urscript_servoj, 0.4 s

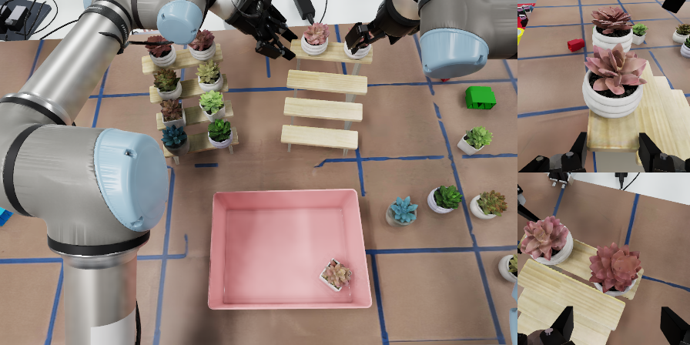R joints 88 -71 91 -131 -84 -16, 705 -243 249, 36 10 -93, 26 -97 0, 83. L joints -99 -146 -45 -79 40 91, 778 -81 178, -12 -76 -64, -99 15 0, 51. Camera 165 -18 802, 41 3 -91, -1 -100 -4
servoj([1.5277, -1.2421, 1.5870, -2.2911, -1.4627, -0.2851]) # right
rq_move(12) # right
servoj([-1.7196, -2.5516, -0.7938, -1.3753, 0.7005, 1.5881]) # left
rq_move(105) # left

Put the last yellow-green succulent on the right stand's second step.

servoj([1.5247, -1.2487, 1.5895, -2.2882, -1.4616, -0.2867]) # right
rq_move(11) # right
rq_move(222) # left
